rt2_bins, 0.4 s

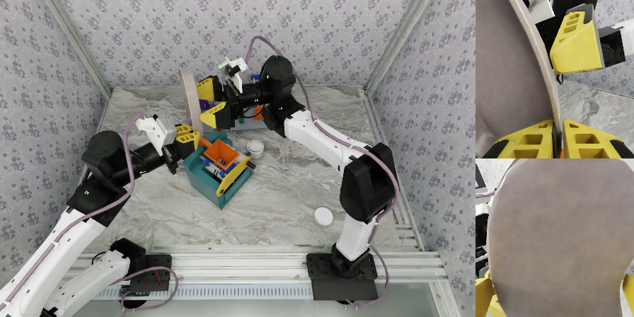R 296 86 402, -30 95 8, 92 31 -25, 93. L 236 99 371, 57 -82 -4, -82 -57 -7, 4. Camera -112 -3 855, 50 1 -86, 0 -100 -1

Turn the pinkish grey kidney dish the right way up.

0 140 96 125 128 128 127 0 127 127 128 129 127 126 255
